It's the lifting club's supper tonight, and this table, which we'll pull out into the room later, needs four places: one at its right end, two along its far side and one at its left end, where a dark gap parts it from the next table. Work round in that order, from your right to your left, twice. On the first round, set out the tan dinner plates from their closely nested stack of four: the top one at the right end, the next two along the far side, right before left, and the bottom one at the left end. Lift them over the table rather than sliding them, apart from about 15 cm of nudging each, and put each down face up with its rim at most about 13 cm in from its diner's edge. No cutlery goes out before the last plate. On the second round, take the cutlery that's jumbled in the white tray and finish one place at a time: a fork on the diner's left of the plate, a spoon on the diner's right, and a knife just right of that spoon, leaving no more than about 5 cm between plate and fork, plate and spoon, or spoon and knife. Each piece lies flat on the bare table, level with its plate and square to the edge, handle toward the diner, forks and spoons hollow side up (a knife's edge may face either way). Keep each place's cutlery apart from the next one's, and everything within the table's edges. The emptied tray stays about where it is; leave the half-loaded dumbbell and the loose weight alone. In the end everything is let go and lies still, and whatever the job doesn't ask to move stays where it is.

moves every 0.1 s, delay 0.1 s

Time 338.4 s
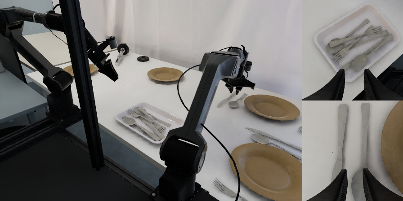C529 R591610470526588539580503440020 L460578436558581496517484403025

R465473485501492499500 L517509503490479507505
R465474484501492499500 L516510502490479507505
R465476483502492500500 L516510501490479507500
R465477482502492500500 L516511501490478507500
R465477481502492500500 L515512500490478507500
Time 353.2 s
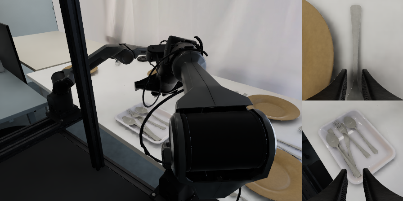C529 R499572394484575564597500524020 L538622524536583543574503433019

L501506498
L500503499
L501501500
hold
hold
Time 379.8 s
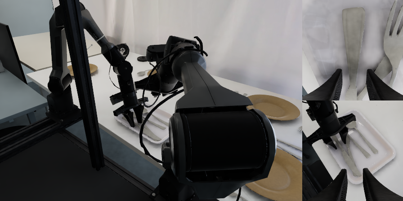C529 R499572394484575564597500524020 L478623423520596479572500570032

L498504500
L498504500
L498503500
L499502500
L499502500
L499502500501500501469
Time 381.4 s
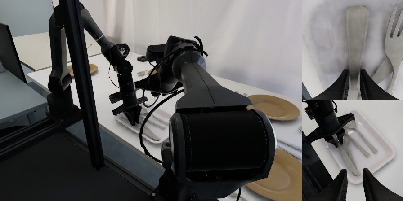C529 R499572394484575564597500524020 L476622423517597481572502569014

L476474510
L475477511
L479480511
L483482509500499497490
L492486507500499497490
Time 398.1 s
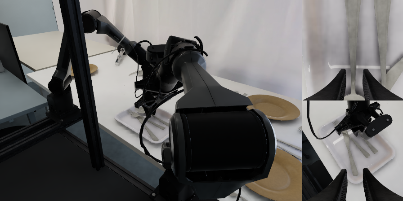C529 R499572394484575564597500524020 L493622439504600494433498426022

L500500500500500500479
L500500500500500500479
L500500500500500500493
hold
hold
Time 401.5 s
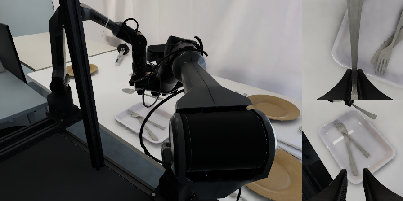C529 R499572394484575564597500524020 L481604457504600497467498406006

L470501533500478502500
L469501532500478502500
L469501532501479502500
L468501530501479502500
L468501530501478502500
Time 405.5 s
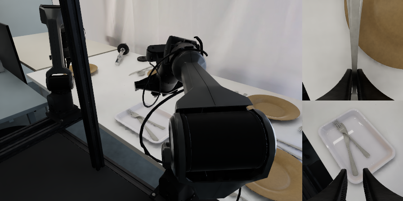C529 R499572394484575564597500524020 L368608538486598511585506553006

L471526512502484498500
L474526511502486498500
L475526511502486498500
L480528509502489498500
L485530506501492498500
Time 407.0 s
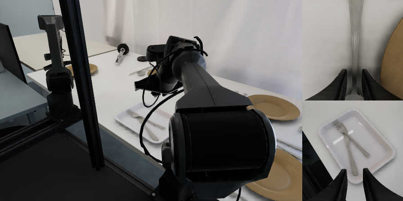C529 R499572394484575564597500524020 L354623543486598510568502573020

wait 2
L501488499
L500475499
L500460499499500500512
L500447499500500500512
L501459498500500500506
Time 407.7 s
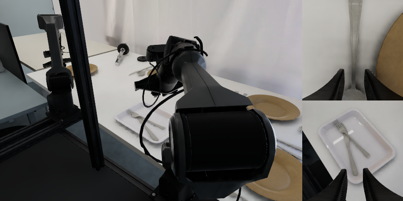C529 R499572394484575564597500524020 L354617544486599510568502574029

L501476497
L502490496
L501495497
L501495498
L501494499
L501495499
L500495499
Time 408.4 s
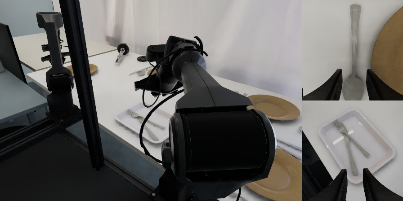C529 R499572394484575564597500524020 L354610544487599510568502574032

L500497500
hold
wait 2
L504500501
L514500504501501499500
L531500508502501498500
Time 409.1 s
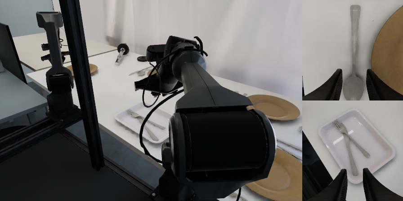C529 R499572394484575564597500524020 L354608544486599511568501574032

L551502511502501496500
L572504512502501493500
L588505511503501491500
L601505506503500490500
L611504498502500489500
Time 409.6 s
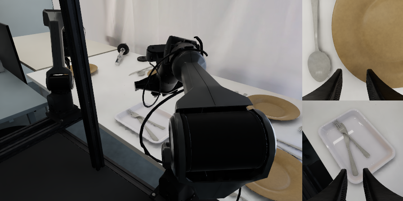C529 R499572394484575564597500524020 L378608548494599513570495572032

L619504488501499488500
L624505475499499487500
L626505460497498486500
L624505445495498486500
L618505431493497487500
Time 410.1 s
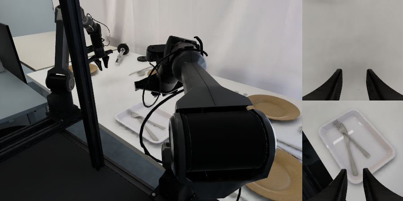C529 R499572394484575564597500524020 L428608539510599512569484571032

L609504419491497488500
L597504408489496489500
L583504400487496491500
L568504395486496493500
L554504393485496495500
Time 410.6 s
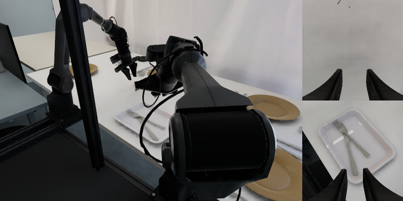C529 R499572394484575564597500524020 L471608503525597499566484573032

L539503394485495496500
L526503398485495498500
L515503405486495500500
L506503414487496502500
L498503424488496503500
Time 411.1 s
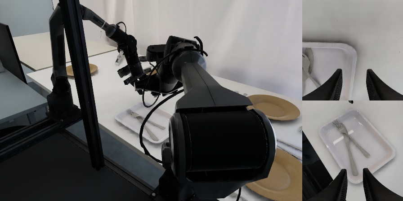C529 R499572394484575564597500524020 L485608460529594482564496577032

L493504435490496504500
L491504448492496504500
L491504462494497503500
L493504476496497502500
L495504487498498502500
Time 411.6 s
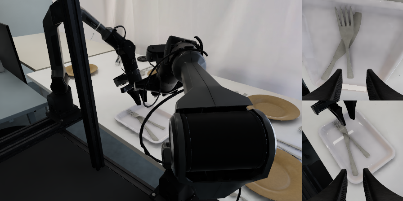C529 R499572394484575564597500524020 L483607438527592472561506579032

L497504494
L497505497
L497505498
L497505498
L497505498
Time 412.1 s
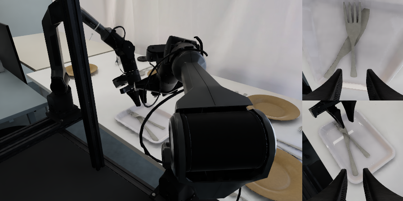C529 R499572394484575564597500524020 L483607436527592471561507579032

L497504499
L498503499
L498502500
hold
hold
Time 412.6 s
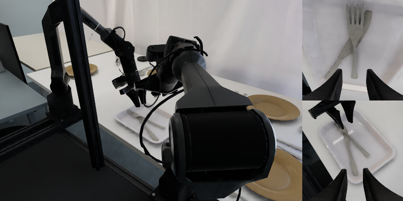C529 R499572394484575564597500524020 L482608435526592471560508580032

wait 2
L503512497500500500495
L506521495499500500495
L506522495
L506521495500501499494
L506518495500501499495
L505517495
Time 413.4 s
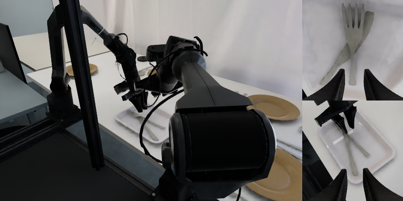C529 R499572394484575564597500524020 L485614434527592471559508581024

L504515495
L502510497
L501508497
L501508497
L502510497
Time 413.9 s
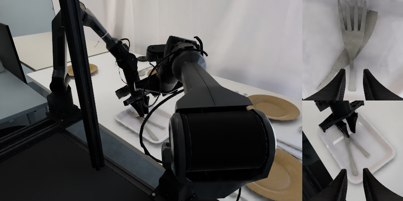C529 R499572394484575564597500524020 L486619433528592471559508580023

L502511496
L502510497
L501506498
L500504499
L500502499
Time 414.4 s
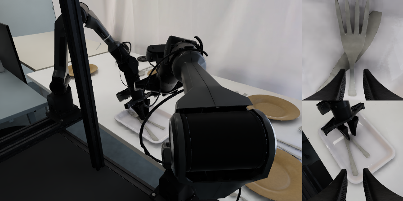C529 R499572394484575564597500524020 L487621432527592471559508581023

L500502499
L500503499
L500502499
L500502499
hold
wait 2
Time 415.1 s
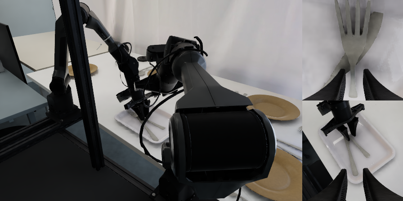C529 R499572394484575564597500524020 L487622432527592471560508580023

L501500500500500500478
L500500500500500500478
L500499500500500500492
hold
hold
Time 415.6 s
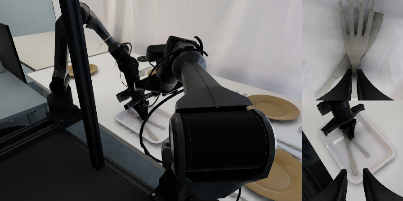C529 R499572394484575564597500524020 L487622432527592471560508580006

hold
L501493500
L500486500
L500478500
L501471500
L502463500
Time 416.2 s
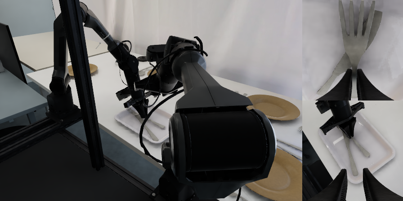C529 R499572394484575564597500524020 L486619432526592471560508580006

L501457500
L500467500
L499481500
L499491500
L500494501
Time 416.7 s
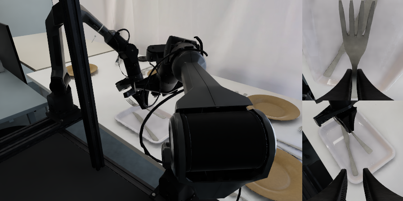C529 R499572394484575564597500524020 L487609431526592471560508579006

L501494501
L501494501
L501495501
L501496501
L501498501
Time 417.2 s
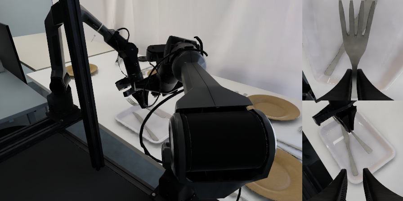C529 R499572394484575564597500524020 L487608431526592471560508579006

hold
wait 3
L502500513504506498506
L503500526509513496500
L504500536512519495500
L504501539513522495500
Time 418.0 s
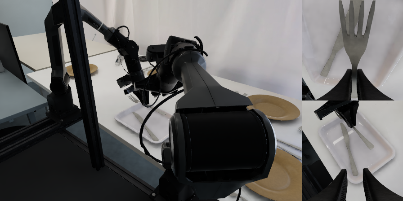C529 R499572394484575564597500524020 L488606436528592474565502576006

L503503540513523496500
L502504541513523497500
L501504541513522497500
L500503541513522497500
L500502541513522498500
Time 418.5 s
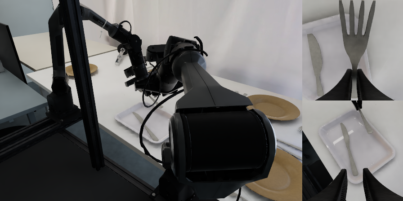C529 R499572394484575564597500524020 L490605454528594482584485553006

L500502541513522498500
L499502542513522499500
L499501542513522499500
L498501542512522500500
L497501541512522500500
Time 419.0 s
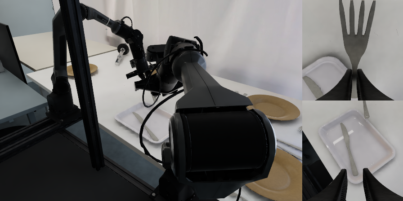C529 R499572394484575564597500524020 L490603472529595491594474523006

L495501541512522501500
L495501541512521501500
L494502542512521502500
L492503542511522503500
L490505541511522504500
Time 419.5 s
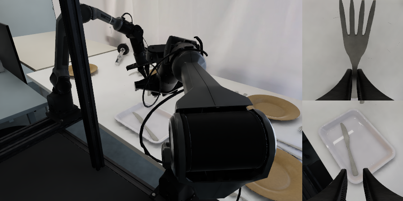C529 R499572394484575564597500524020 L489601489528596499596472492006

L489506541511523505500
L487506540510523505500
L486506540510523505500
L485506540510522506500
L484506540510522507500
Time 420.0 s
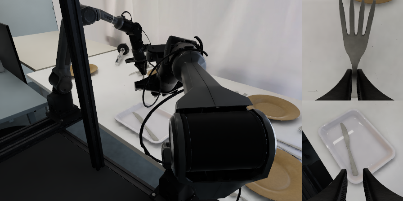C529 R499572394484575564597500524020 L484601506524597505590480461006

L483506539509522507500
L481506538508522508500
L480507538508522508500
L480507538508522508500
L479507537507521509500
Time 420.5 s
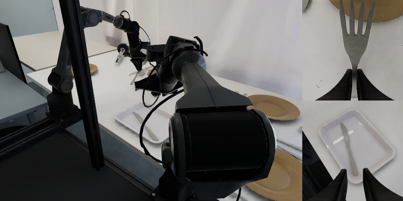C529 R499572394484575564597500524020 L476602523518598511576493435006

L478507537507521509500
L477507536506521509500
L477507536506521510500
L477508536506520510500
L476509536505520510500
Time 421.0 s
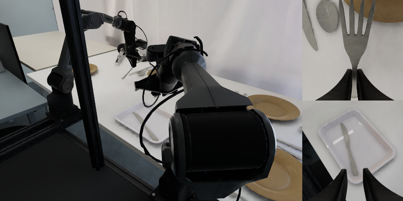C529 R499572394484575564597500524020 L467603538511598516555508417006

L476510535505520510500
L475510535505520511500
L474510534504520511500
L474510534504519511500
L473511533503519511500
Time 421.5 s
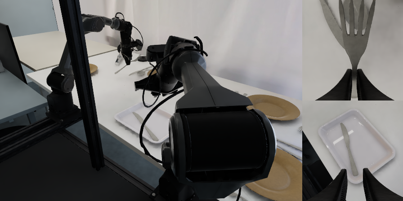C529 R499572394484575564597500524020 L457604553504598521529519406006

L473512533503519511500
L472512532503519512500
L472512531503519512500
L471512531502519512500
L471512531502518512500
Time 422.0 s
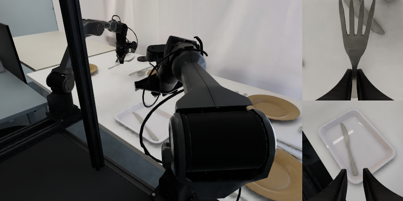C529 R499572394484575564597500524020 L446607567496596526502526403006

L469512530502518513500
L468513528502517513500
L468513528501517513500
L468512528501517513500
L467512527501517513500
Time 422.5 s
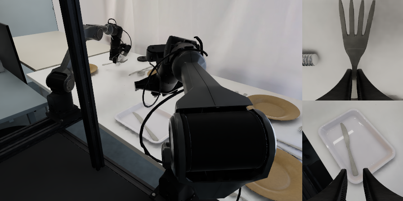C529 R499572394484575564597500524020 L433611579487594530476527407006

L465512524500516513500
L464513524500515513500
L464513524500515513500
L465512522500514513500
L467511521500514512500
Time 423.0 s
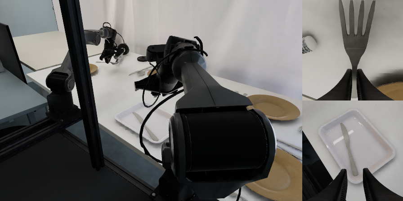C529 R499572394484575564597500524020 L419614588478592533455521413006

L470511519501513511500
L472510518501513511500
L473511518501512510500
L474512518500512510500
L481519514500509507500
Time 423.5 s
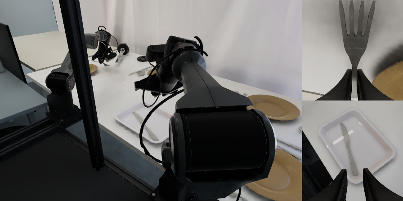C529 R499572394484575564597500524020 L406617595472588537439514422006

L489525509500506505500
L497520506500503503500
L501513503500503501500
L502508502
L502505502
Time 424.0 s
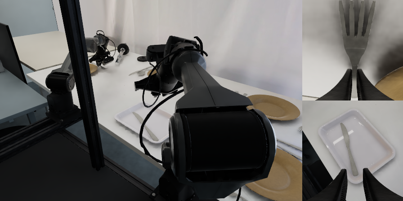C529 R499572394484575564597500524020 L402622598469587539435511425006

L502505501
L502505501
L502505500500501501515
L501505500499501501515
L501504499499501500509
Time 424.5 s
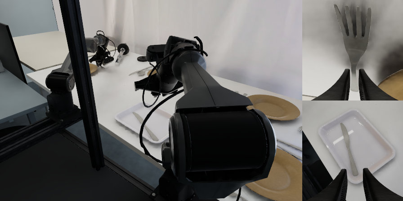C529 R499572394484575564597500524020 L402623598470587540434511426015

L501502500
hold
hold
L501488498
L501476497
L501460495500499500513
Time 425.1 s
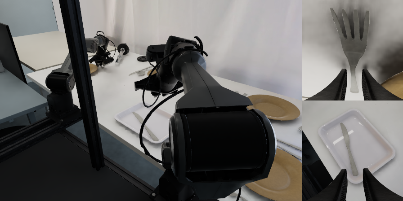C529 R499572394484575564597500524020 L402623598470587539433510426020

L501445494501499500513
L501454496502499500506
L501471498
L501487500
L500494499
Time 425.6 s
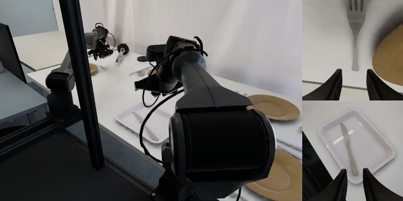C529 R499572394484575564597500524020 L402610597469586540434510426032

L500495499
L501495499
L500495499
L500496500
L500496500
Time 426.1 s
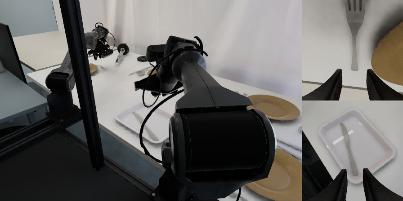C529 R499572394484575564597500524020 L402610597469587539434510426032

L500496500
L500497500
hold
hold
hold
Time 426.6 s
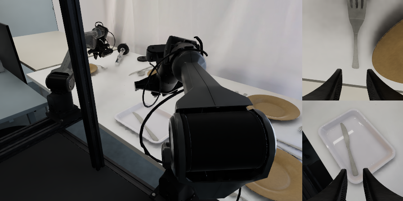C529 R499572394484575564597500524020 L402608597469586540434510426032

hold
L505502499499501499500
L521502496499502497500
L544502491498505495500
L571503484498507493500
L598503474497510490500
L618504461496511487500
L629504445495512485500
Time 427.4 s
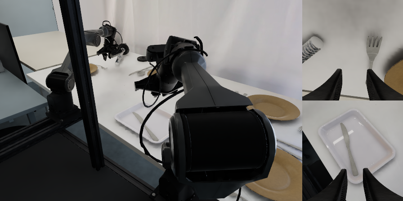C529 R499572394484575564597500524020 L424609590479590538429512431032

L634504427493512484500
L591502447495507488500
L589502433494507488500
L591503411491507488500
L600504380487509487500
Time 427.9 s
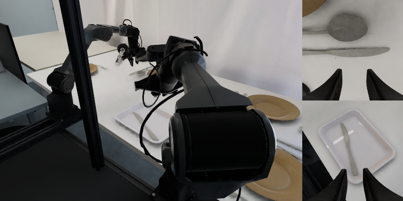C529 R499572394484575564597500524020 L470610563500595531421519441032

L574502410490507490500
L566502398489507491500
L555502381486506492500
L548503355483506493500
L534502393487504494500
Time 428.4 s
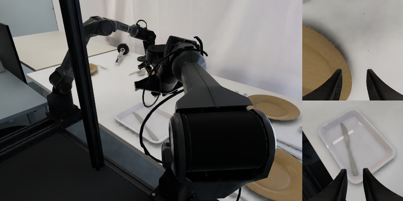C529 R499572394484575564597500524020 L499610516514598513417519448032

L521501392487504496500
L506501387486503497500
L493502371484504499500
L483502368484505501500
L472502382485503502500
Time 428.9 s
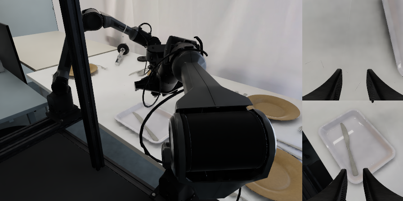C529 R499572394484575564597500524020 L504610465517598491412511453032

L466502401487501503500
L465501421489500503500
L467501438491500503500
L474501455493500503500
L483502472496499502500
